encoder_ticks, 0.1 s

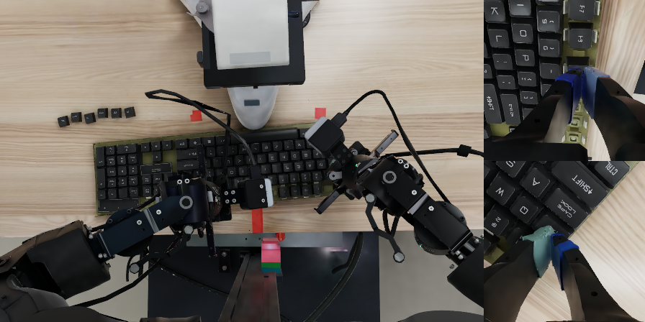R joints 6 46 -48 99 33 0 -46, 197 -134 39, 20 17 -96, 70 -71 2, 0. L joints -19 -35 66 106 -22 -18 70, 143 63 51, 1 -14 -99, -100 -10 0, 0. Camera 147 -7 853, 7 4 -100, -1 -100 -4
2118,2567,1499,3173,2425,2049,1526,0,1834,1646,2801,3254,1795,1842,2848,0

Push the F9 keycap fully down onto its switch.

2118,2567,1499,3173,2425,2049,1526,0,1806,1720,2805,3209,1755,1851,2951,0
